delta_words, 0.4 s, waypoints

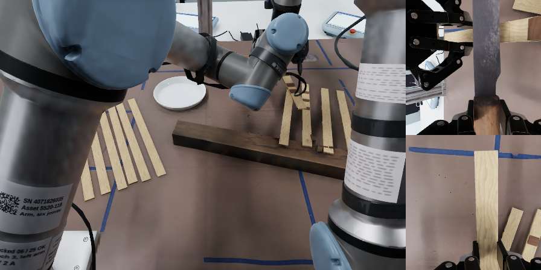R 227 474 808, 0 100 -1, 100 1 8, 24. L 145 440 740, -3 64 77, 5 77 -64, 30. Camera 601, -2 71 70, 100 3 0

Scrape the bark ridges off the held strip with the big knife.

R right 0 tipaway 0 close 24 L right 8 down 20 near 14 tipaway 0 close 29
